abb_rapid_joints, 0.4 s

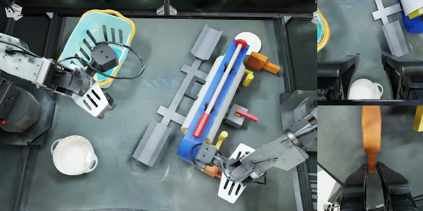R joints 35 8 28 -1 54 63, -191 -184 51, 0 0 -100, 88 -47 0, 12. L joints -13 -20 31 16 61 -63, -21 156 206, 12 -37 -92, -73 -66 17, 35. Camera -280 9 855, 36 2 -93, 2 -100 -1
T_ROB_R: MoveAbsJ [35.3,8.5,27.7,-0.9,54.2,62.6], vmax, fine, tool0;
T_ROB_R: g_MoveTo 11.8;
T_ROB_L: MoveAbsJ [-12.6,-20.1,31.4,15.9,61.0,-63.3], vmax, fine, tool0;
T_ROB_L: g_MoveTo 34.7;

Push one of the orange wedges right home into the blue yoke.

T_ROB_R: MoveAbsJ [35.3,5.3,25.3,-0.9,59.8,62.6], vmax, fine, tool0;
T_ROB_R: g_MoveTo 0.0;
T_ROB_L: g_MoveTo 34.9;
